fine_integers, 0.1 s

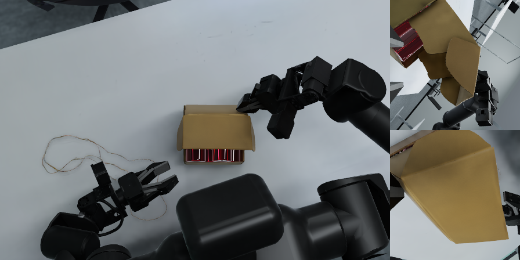R 308 -140 224, 9 66 -75, 67 52 53, 0. L 204 81 171, 20 -98 -8, -77 -21 60, 46. Camera 101 43 1382, 16 -4 -99, -28 -96 0
30756,-13982,22424,-10495,-25825,-10226,0,20355,8092,17115,16146,-6088,8441,4554

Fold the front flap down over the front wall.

29293,-13410,21730,-10899,-25863,-9719,0,17171,6475,16343,16151,-4837,8212,5032
